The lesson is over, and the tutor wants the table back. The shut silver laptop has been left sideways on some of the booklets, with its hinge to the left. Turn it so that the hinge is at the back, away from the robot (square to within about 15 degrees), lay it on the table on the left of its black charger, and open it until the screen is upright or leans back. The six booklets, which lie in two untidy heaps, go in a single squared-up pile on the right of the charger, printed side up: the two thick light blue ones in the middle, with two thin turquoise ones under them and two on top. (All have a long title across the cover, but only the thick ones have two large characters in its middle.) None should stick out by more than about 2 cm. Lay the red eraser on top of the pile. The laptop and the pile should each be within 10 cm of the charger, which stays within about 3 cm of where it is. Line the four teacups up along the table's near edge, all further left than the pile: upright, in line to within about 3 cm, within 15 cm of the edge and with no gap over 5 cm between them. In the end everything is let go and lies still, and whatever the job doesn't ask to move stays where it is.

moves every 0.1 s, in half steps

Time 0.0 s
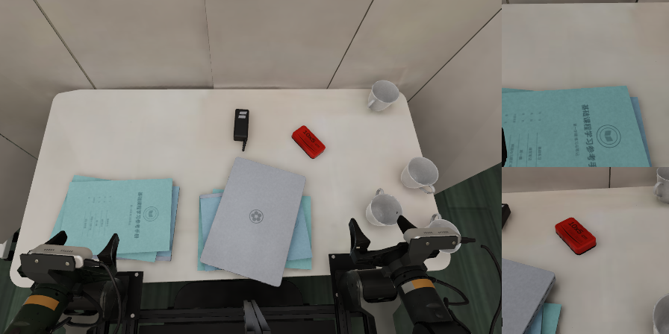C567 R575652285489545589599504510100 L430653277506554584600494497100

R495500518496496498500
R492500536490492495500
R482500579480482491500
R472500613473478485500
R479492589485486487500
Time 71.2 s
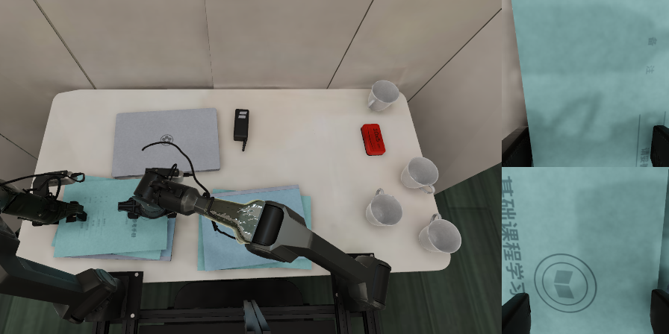C567 R445704298476597503597524510067 L389711297519598500598481508068

R512504505500502494500 L468502500
R514512503498504492500 L462500502
R514516505498504492500 L462500504
R514518505498504492500 L462498506504500506500
R516522507499504490500 L464492506506500508500
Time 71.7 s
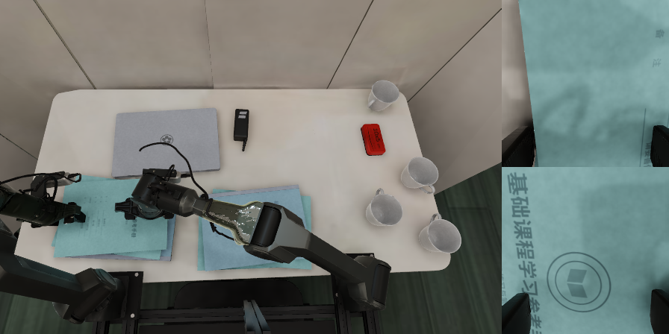C567 R443705298474597503596525510067 L388711296523597499597478509068

R516524507499502490500 L466486508506500508500
R520524507499502488500 L468486508505500510500
R524524505499502488500 L465488510505500510500
R526522505499504488500 L463490512505500510500
R528522505497504486500 L465490510505500510500
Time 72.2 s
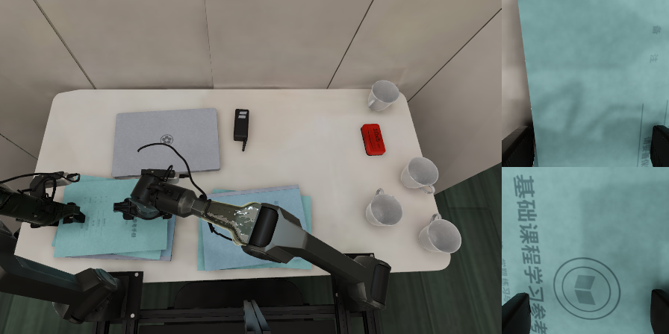C567 R441706298474596503596526510067 L389711296524597499597476509068

R528522503497502488500 L465492510505500512500
R528522503497502488500 L465492510505500512500
R530522506499502486500 L470494508505500510500
R530522506499504486500 L476496507504500508500
R528520503497502488500 L486498505504500506500
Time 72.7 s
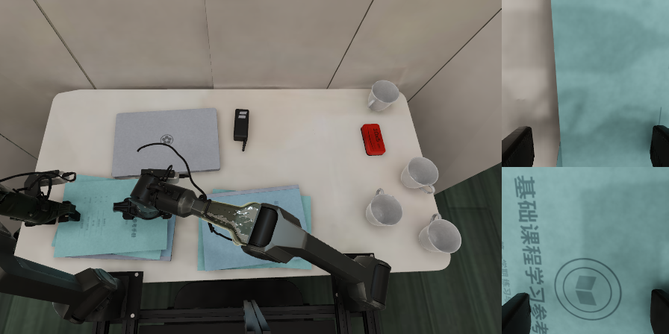C567 R441706298474596503596526510067 L385710297520598501598480509068

R524520503499502490500 L492498502
R522518501499502490500
R518518499499502490500
R516516501498500492500
R516516499498500492500
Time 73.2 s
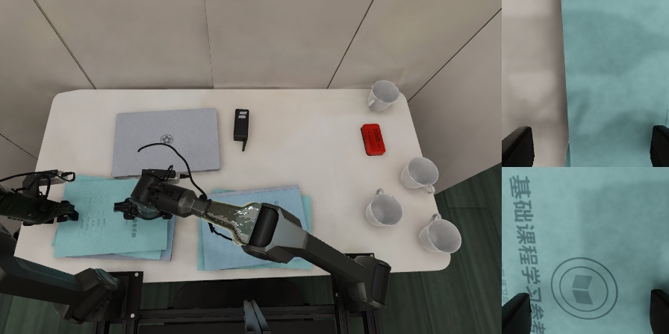C567 R442706298474597504596525510066 L384709297519598502598481508068

R516516499498500492500
R516514499498500492500
R514514499498500492500
R514514499498500492500
R514514499498500492500
R514512499498500492500
R514512499498500492500
R514512499498500492500
R514512499498500492500
R514512499498500492500
R514512499498500492500
R514512499498500492500
R510510499498500494500
R506510496
R502508496498500496500
R498508496
R492510494500500500500
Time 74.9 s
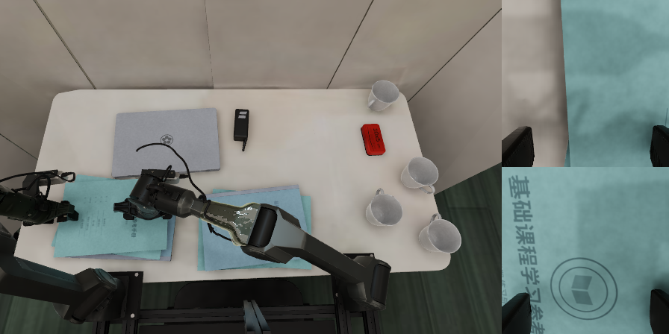C567 R442706298475597504596525509066 L384709297519598502598481508068

R488510493
R484510493
R480510493500500504500
R480510493
R478510493500500506500
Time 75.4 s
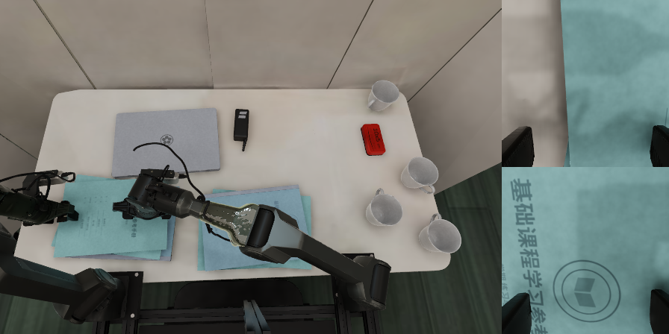C567 R441706298476597504597524509066 L384709297519598502598481508068

R500500500500500500500
R500500500
hold
R496500496
R496500494
R502494494
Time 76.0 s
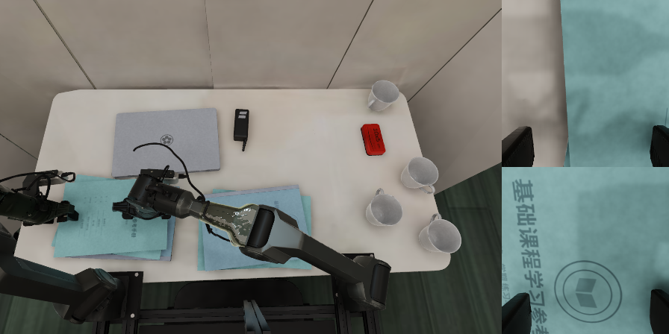C567 R441706298475597505597524509066 L384709297519598502598481508068

R506486494500498502500
R510472497
R510462497
R520466499498498500500 L504500500
R530466504496498498500 L508498502
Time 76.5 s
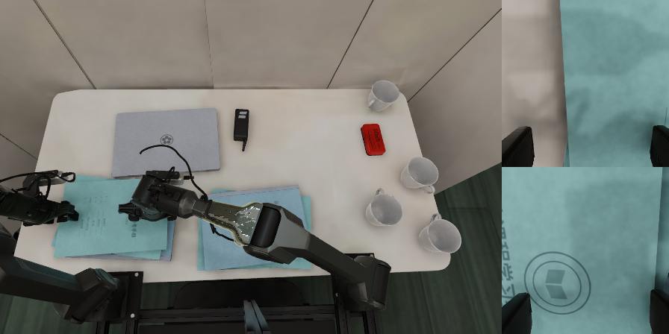C567 R447708297481598503598518509066 L384709297519598502598481508068

R526466505 L516496503
R506450506500498508500 L520494503
R486442507501498514500 L520494503
R474444507503498516500 L518494505
R472444505503498518500 L512496505
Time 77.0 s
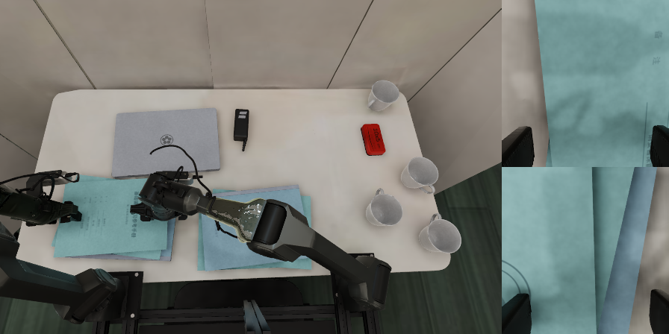C567 R453709297488599501599512509066 L387708297518598501598482507068

R472442505503500518500 L508498504
R470442504503500518500 L506500504
R468444506503500518500 L504500504
R470448506503498516500 L504500502
R474460505503498514500
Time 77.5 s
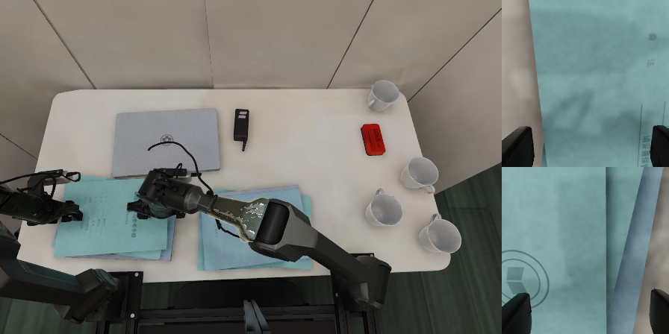C567 R452706298485599501598515509066 L387708297518598501598482508068

R482476503501500510500
R488490501
R492498502
R492498502
R492498504
R494500502
R494500502
R496500502
hold
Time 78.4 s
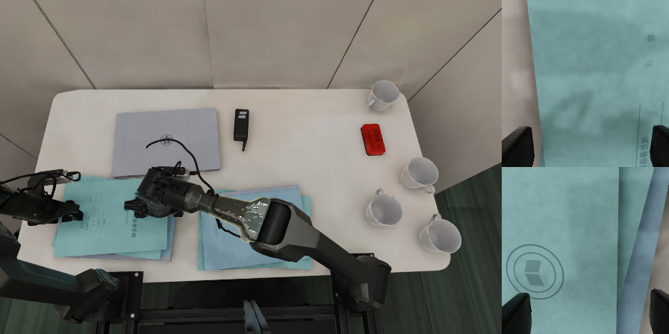C567 R451703298482598501598518509066 L388708297519598501598481508068

hold
hold
hold
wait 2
R502512502500500498500 L504500500
R502522506502500496500 L508500502
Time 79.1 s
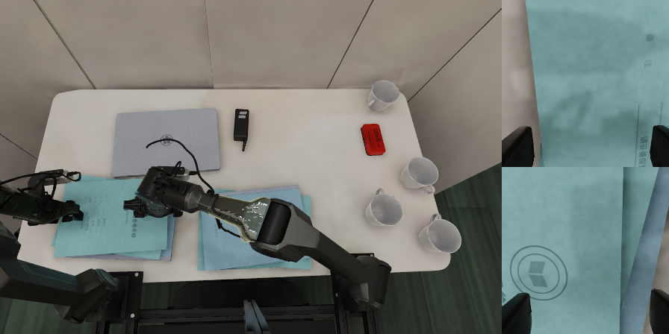C567 R450703298481598502598519509066 L388708297519598501598481508068

R500530506 L512500503
R500536504500500494500 L514500503
R500532504 L514500501
R502526504 L516502501
R504520504 L520502499
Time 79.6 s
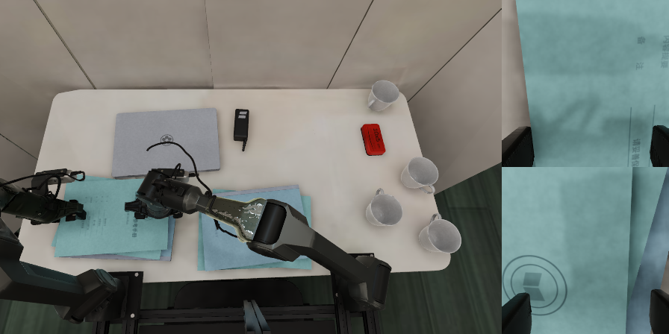C567 R450707298482598501598518509066 L390708298517599502598483508068

R502516504 L522502499
R502514504 L520502499
R502512504 L518502497
R502512504 L514502497
R502510504 L512502495
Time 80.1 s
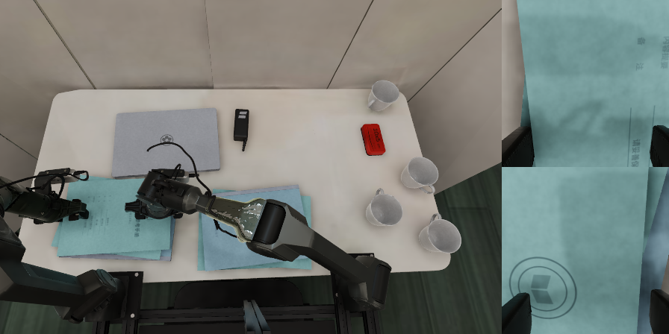C567 R450707298482598501598517509066 L391708298516599503598483508068

R502510504 L512502495
R502510504 L512502495
R502506502 L510502497
L508502496
L506502496
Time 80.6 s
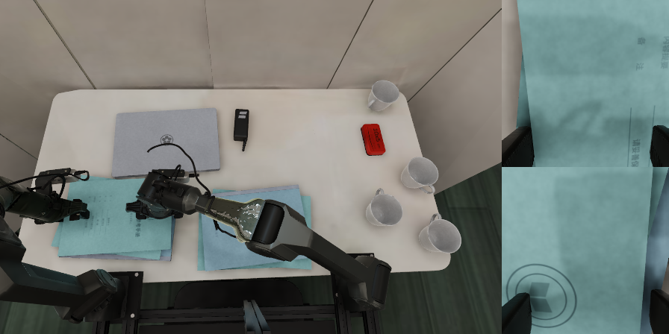C567 R450709299483599502598516510066 L392708298517599503598483508068

L506502496
L506502496
L506502496
L502502496
L500502498
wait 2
R500500500 L498502500
R498500502 L496504502
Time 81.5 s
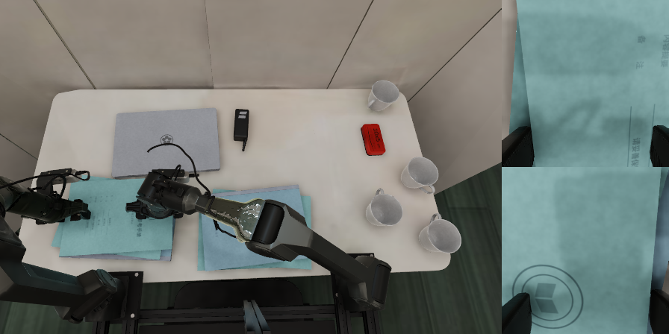C567 R450709299483599502598517510066 L393708298518598502598482508068

L496506502
L496506502
R494496500500502502500 L502502502500502500500
R486494497500500504500 L510502501
R482494495500500506500 L514504499498502498500
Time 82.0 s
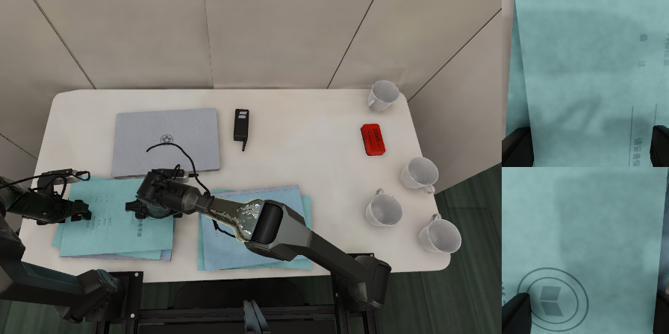C567 R449709299483599502598517509066 L393709297519598501598481508068

R476492493502498508500 L518504497496502496500
R472490495501498512500 L520504497496504494500
R470486494501498512500 L524504495496504494500
R470486494503498512500 L524504495496504494500
R470488494503498512500 L522504495496504494500
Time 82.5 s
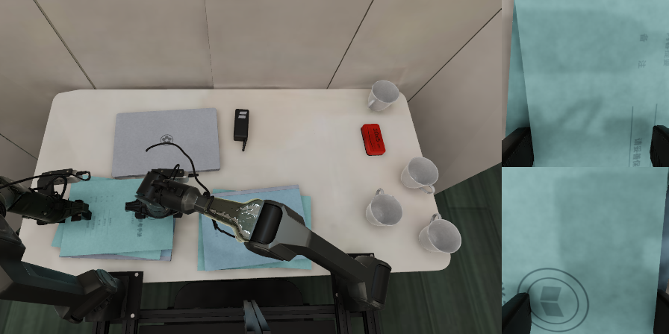C567 R449709299483599502598516509067 L393709297518598501598482508068

R470488494503498512500 L522502497496504494500
R470488494501498512500 L522502497496504494500
R470488494501498512500 L522502497496504494500
R470488494501498512500 L522502497496504494500
R472488495503498512500 L522502497496504494500
R474488497503498512500 L522504495496504494500
R472488497503498512500 L522504495496504494500
R474488497503498512500 L522502495496504494500
R474488497503498512500 L522502497496502494500
R474488495503498512500 L520502497496504494500
R474488497503498512500 L520502497496504494500
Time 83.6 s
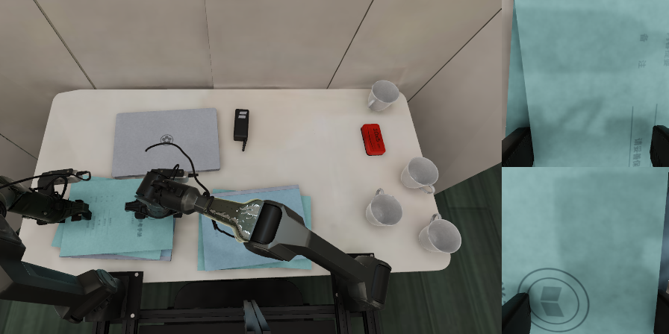C567 R449709299484599502598516509067 L393709297518598501598482508068

R474488497501498512500 L522504497496504492500
R474488497501498512500 L522504495496504492500
R474488497503498512500 L524504495496504492500
R474488497501500512500 L524504495496502492500
R474488497501500512500 L522502495496502492500
R474486497503498512500 L522502495496502492500
R474482497503498512500 L522500495496502492500
R474480495503498512500 L524498495496502492500
R474474495503498512500 L524492495496502492500
R474468495503498514500 L524488495496502492500
R476468495503498514500 L524490495496502492500
R476470495503498514500 L524490493496504492500
R474470495501498512500 L524490495496504492500
R474470495501498512500 L524490495496504492500
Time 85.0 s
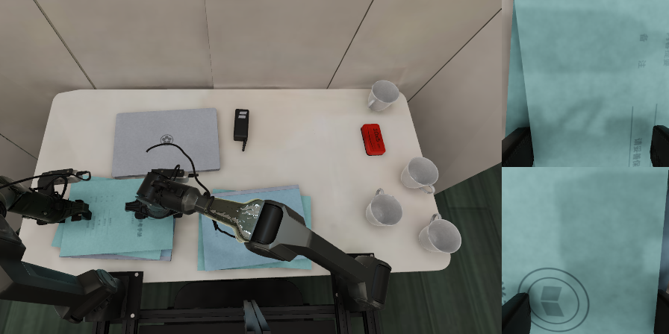C567 R449709299483599502598517509067 L393709297518598501598482508068

R476470495501498512500 L524490495496504492500
R476470495501498512500 L524490495496504492500
R476470495501500512500 L524490495496504492500
R476470495501500512500 L524490495496504492500
R476470495501498512500 L524490495496504492500
R476470495501498512500 L524490495496504492500
R476470495501498512500 L524490495496504492500
R474470495501500512500 L524490495496504492500
R476470495501500512500 L524490495496504492500
R476464495501498512500 L522484495496504492500
R478460495503498512500 L522480495496504494500
R480450495503498514500 L522470495496502494500
R480442493503500514500 L522462497496502494500
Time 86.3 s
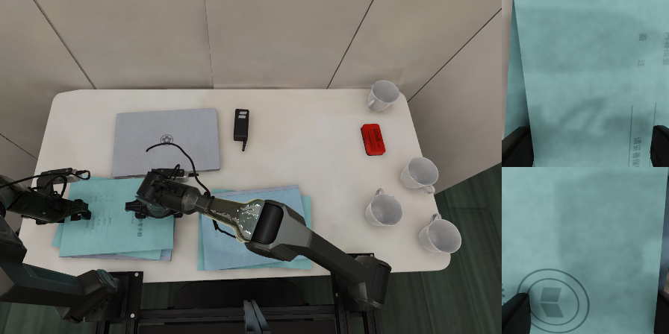C567 R450708299483599503598517509067 L393707297518598500598482509068

R480434493503498516500 L520458497498504494500
R478430493503498516500 L518454499498504494500
R480436493503498516500 L518460497498504494500
R482440491503500514500 L518464497498504494500
R482450491501500514500 L518474497498502494500
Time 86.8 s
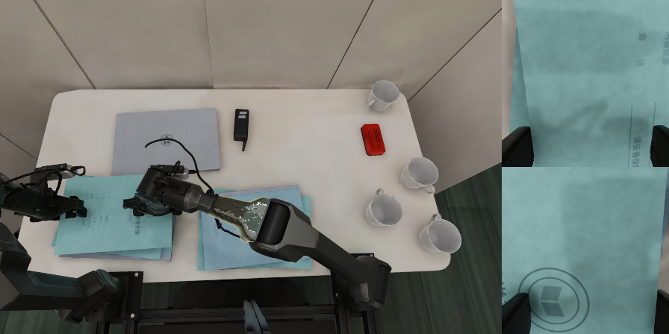C567 R450702299480598504598519509067 L393700298518598501598482508068

R482458491501498512500 L516480497498502494500
R480462491501498512500 L516484497498502494500
R480466491501498512500 L514486499498504494500
R480466491501498512500 L514488499498504496500
R480466491501498512500 L514488499
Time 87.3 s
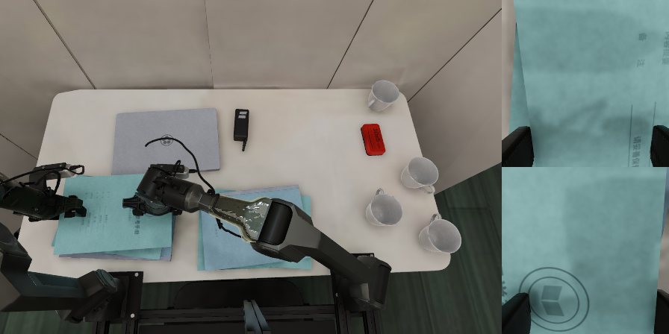C567 R450701299480598504598520509067 L394700297519598500598481508068

R480470493501498510500 L514490497
R482478493500500508500 L516492497
R484482493500500508500 L516492497498502494500
R484484493500500508500 L516492497498502494500
R484486493500498508500 L516494497498502494500
R484484493500498508500 L516494497498502494500
R484484493500500508500 L516494497498502494500
R484484493500500508500 L518494497498502494500
R484484493500500508500 L516494497498502494500
R484484493500498508500 L516494497498502494500
R484484493500498508500 L518494497498502494500
R484486493500500508500 L518494499498502494500
R486484493500500508500 L520494497498502494500
R486482493500500508500 L526494497498502494500
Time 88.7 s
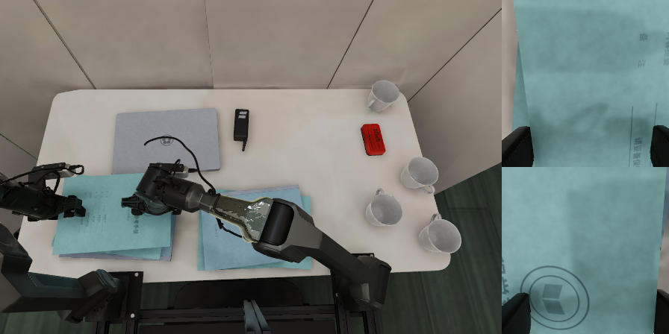C567 R449699299479598504597521509067 L393699298518598501598482508068

R502482496500498504500 L544494498496502494500
R516484499498498502500 L562494501496502494500
R542486506496498498500 L586496503496502494500
R557488511496498496500 L602498503498500494500
R567488514 L610500506498500492500
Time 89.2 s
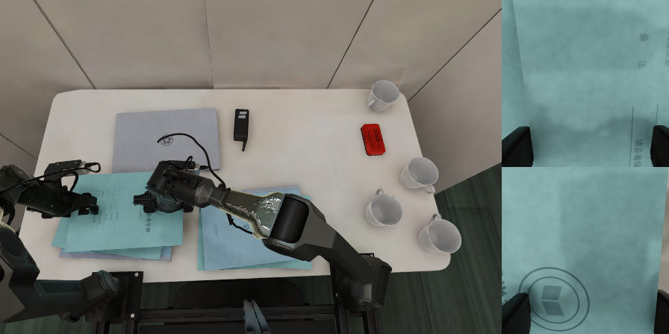C567 R460697300484599502598516508067 L404698299517599499598483507068

R569490516 L612498510500500492500
R575492520502500508500 L615496516500500492500
R579494524503500510500 L619494520502500492500
R583494524503500510500 L621494522503498490500
R585494527503500510500 L623492525505498490500
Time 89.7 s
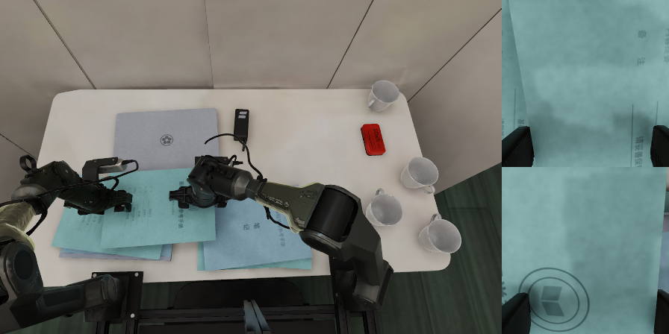C567 R481697304485599502599515509067 L425698301519598497598481506068

R587494527502502508500 L623490529506498492500
R589494527502502508500 L622488535508498492500
R589496525502502508500 L624486539508496492500
R591498525502502506500 L624484545511496491500
R593500523 L625482555515496491500
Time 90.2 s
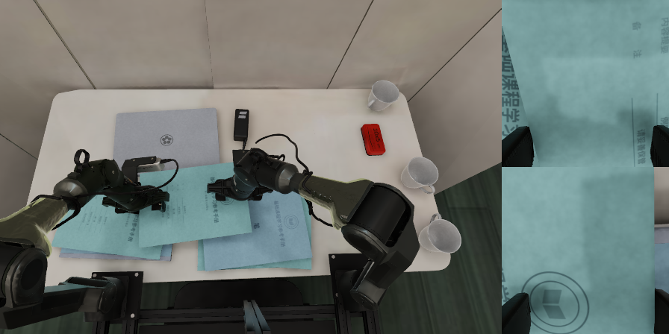C567 R503696309483598503598517508067 L447699302520598493598480505068

R597502519 L627480563519496489500
R601504515 L631476569521494487500
R606506512496502500500 L634474573521494487500
R610508510494502498500 L636472573523494485500
R612510506492502496500 L640470574523496485500
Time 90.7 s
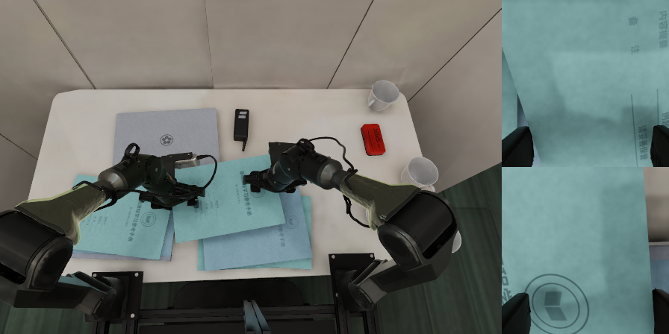C567 R524695316480598506598519508067 L469699305521597491598479505068

R614512500490500495500 L642468574523496483500
R616516494488500495500 L644466574523496483500
R617518490486500495500 L644464574523496481500
R617518488484500495500 L644464572523496481500
R613520490482500495500 L644464574523496481500
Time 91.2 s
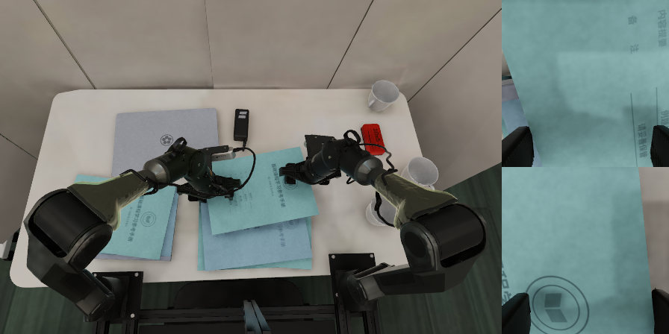C567 R547695322481598510598519507067 L492699312523597493597477505068

R611522490480498497500 L642464578521498481500
R604526494478498497500 L638466585521498479500
R596530497474496499500 L631468591521500479500
R584534510472496501500 L621470601521498477500
R573538516470496502500 L615472606519498477500
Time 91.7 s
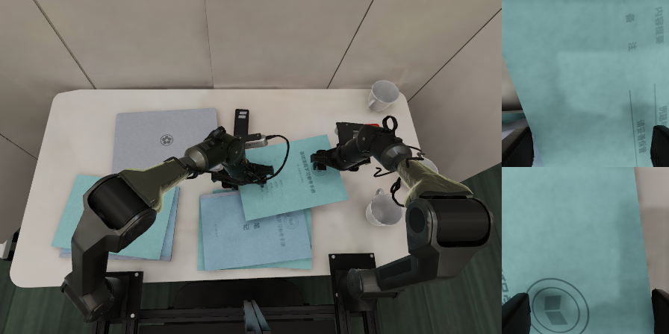C567 R566696333483598513598517506067 L511700321527596494596473504068

R555542521470496502500 L598474613519498477500
R541544524470496504500 L586474617517498477500
R527544521470496506500 L572474618517498475500
R519544517470496506500 L564470618519498475500
R512542507468496506500 L556468607519498477500
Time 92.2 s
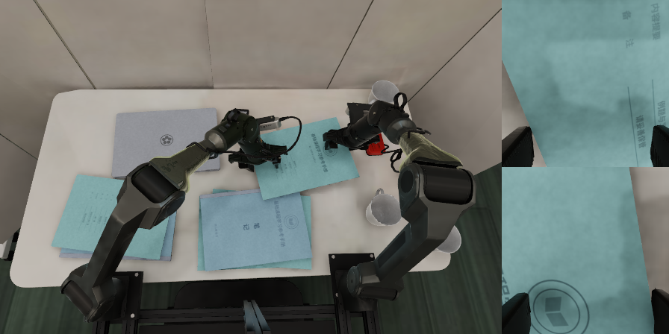C567 R578700353484598514599515507067 L523706339532594492595468505068

R508542498468496506500 L553466599519498477500
R507544486468496506500 L549466591521498479500
R505546478468496506500 L546466583521498479500
R502550464468496506500 L541472566519498481500
R497556452468496506500 L535478554519496483500
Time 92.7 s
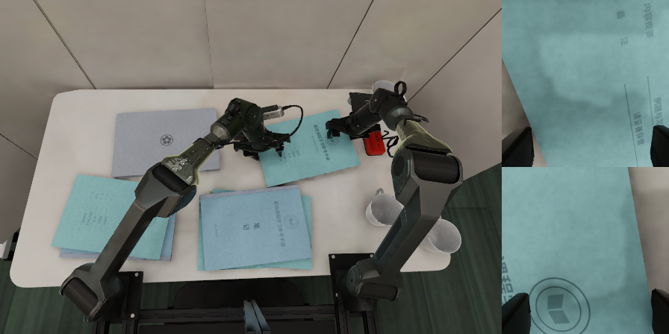C567 R581703363484598514599516506067 L526709349535593492594465504068

R493556442468496506500 L530480544519496483500
R499554442470496504500 L520486537517494487500
R505546444472498503500 L514490537517496491500
R505540446474498503500 L510488535514496493500
R505534446474498503500 L510486535514496493500
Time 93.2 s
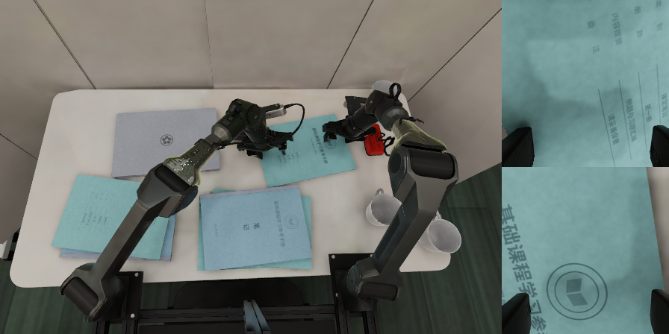C567 R579707362482598510598518506067 L529709351539592494592461504068

R505534446474498503500 L508486532514496493500
R505534446474498503500 L508486532514496493500
R507532446474498503500 L508486532514496493500
R507526452478498503500 L508486532514496493500
R504518460482498501500 L505488526512498495500
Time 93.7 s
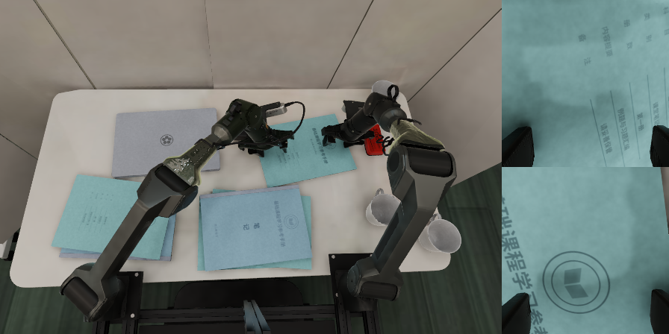C567 R579710358481598504598519506067 L531708353541591498591459503068

R503510472488498501500 L501490518508498496500
R503504484494498500500 L499492510
R503502490 L500494506
R502502492 L500492504
R502502492 L500492502
R502502492 L500492502
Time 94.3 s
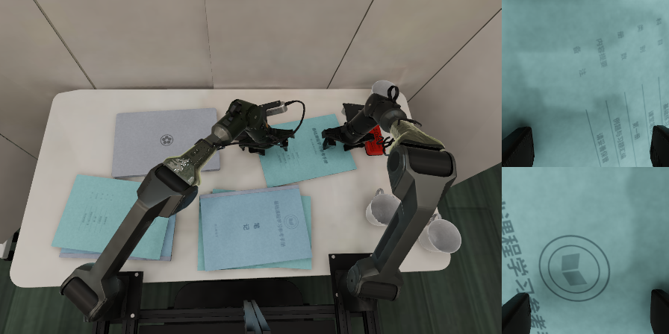C567 R579710356481598501598519506067 L531708354542591500591458503068

R502502494 L500492502
R502502494 L500496500
R500502496
hold
hold
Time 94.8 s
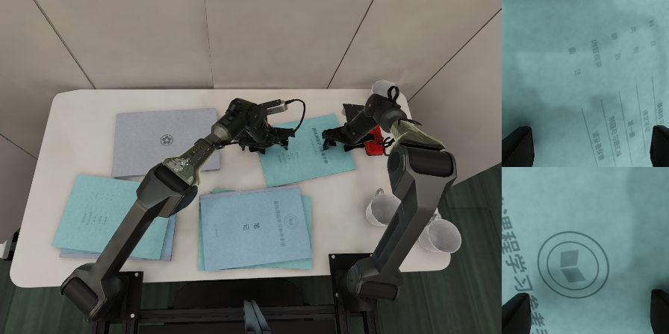C567 R579710356481598501598519506067 L531707354542591501591458502068

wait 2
R500490498 L498490500
R500476498 L500478500
R507462516500490500500 L486470491498488496500
R507464524504490500500 L485474489498486496500
R509452549510480499500 L475474483498472492500
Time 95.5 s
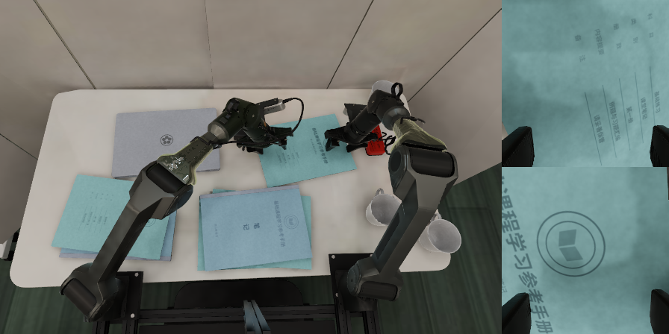C567 R580708354481598495598520508067 L529704353542591502591458504068

R511466559510474499500 L475482485499468490500
R513474565512470499500 L473490483499466490500
R509484549510480499500 L484494493500476492500
R504486534510488501500 L496496498498486494500
R499486526510496501500 L502498500498494496500
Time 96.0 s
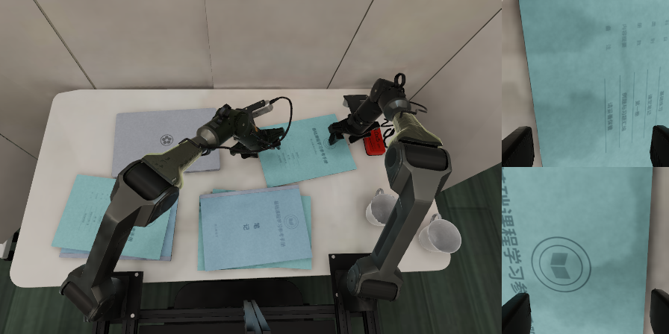C567 R583705360481598493596520522067 L524702350544589510587455519068

R497486526510498501500
R497484528510498501500
R497486526510498501500
R495488520508498500500
R495492514
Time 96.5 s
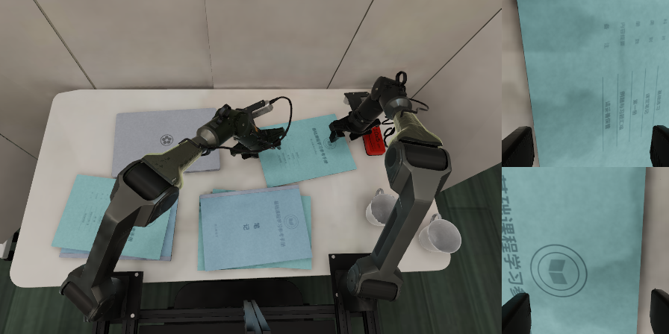C567 R584704362482598495595519524067 L525701350545589510586454520068

R497494512
R498496508
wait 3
R498512500 L498508504
R498522498 L498516508
R496534496 L498524508
